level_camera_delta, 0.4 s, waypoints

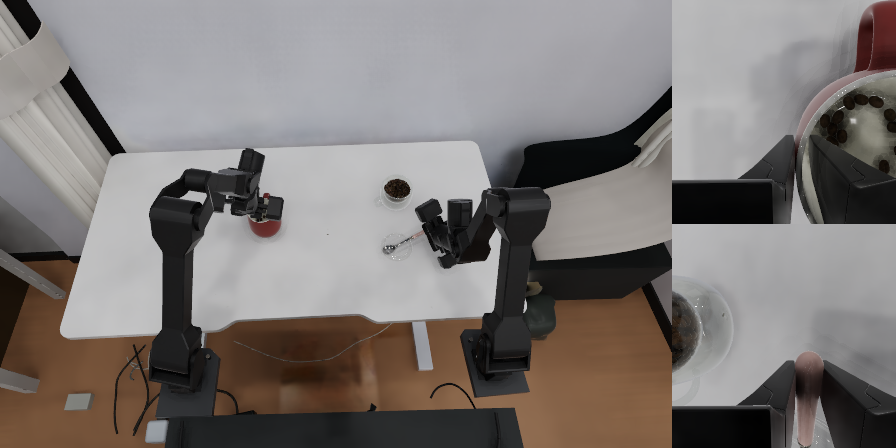R 260 985 573, -23 74 63, 46 66 -60, 9. L -236 957 613, -14 94 31, 98 16 -6, 6. Camera 1032, 1 86 51, 100 -1 0

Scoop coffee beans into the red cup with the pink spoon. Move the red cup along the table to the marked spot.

R502499501500500500491 L500497500500500500494
